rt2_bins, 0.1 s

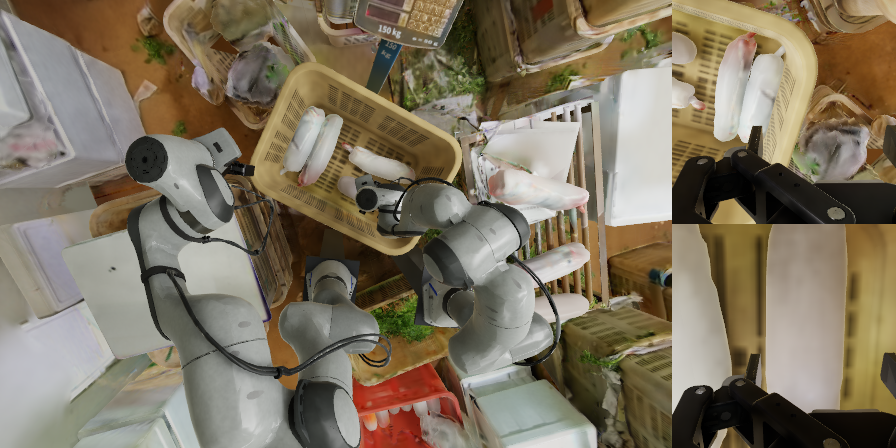R 296 76 -166, -6 -17 -98, -93 36 0, 87. L 382 519 287, 0 -1 -100, 11 99 -1, 87. Camera 391 242 1051, -18 -2 -98, 9 -100 0

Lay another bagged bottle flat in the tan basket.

0 128 128 111 125 129 129 1 128 128 128 128 128 128 0
